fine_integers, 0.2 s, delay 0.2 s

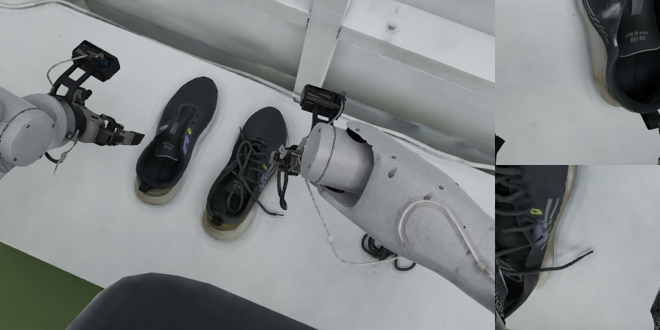R 438 10 129, 14 21 -97, 20 -96 -18, 104. L 367 338 161, 43 -15 -89, -12 -99 11, 111. Camera 195 3 1022, 22 10 -97, 42 -91 0
43816,1024,12851,-29183,-2709,-2425,10388,36705,33798,16104,29299,-1417,6716,11136

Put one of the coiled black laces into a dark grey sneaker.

46849,-11110,10189,-28682,-4478,-4025,5400,40353,42563,18074,29138,-1994,7616,11190
